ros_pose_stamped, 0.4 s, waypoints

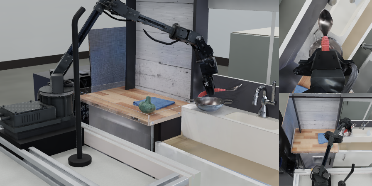R 401 -229 85, 15 -25 -96, -85 -53 1, 22. Camera -541 -949 387, 65 72 -26, 74 -67 0
pose: {position: {x: 0.4013, y: -0.2285, z: 0.0848}, orientation: {x: 0.865, y: -0.480, z: 0.128, w: 0.075}}
gripper: {position: 0.0219}

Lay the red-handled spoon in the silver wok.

pose: {position: {x: 0.4031, y: -0.2311, z: 0.0650}, orientation: {x: 0.862, y: -0.482, z: 0.137, w: 0.073}}
gripper: {position: 0.0000}
